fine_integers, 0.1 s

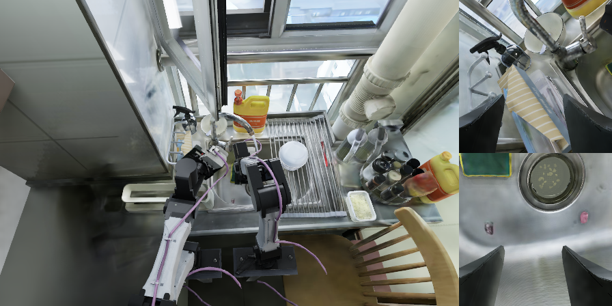R 325 -102 -52, 30 -16 -94, -11 -99 13, 59. L 318 77 227, 92 -29 -27, -40 -73 -55, 59. Camera -114 -4 982, 50 -2 -87, -4 -100 0
32508,-10172,-5231,29567,-1265,4595,5943,31771,7701,22746,-21161,10525,-17809,5937

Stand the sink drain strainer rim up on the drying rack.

32948,-12090,-8915,30081,-529,4104,5326,31763,7705,22752,-21160,10524,-17809,6052
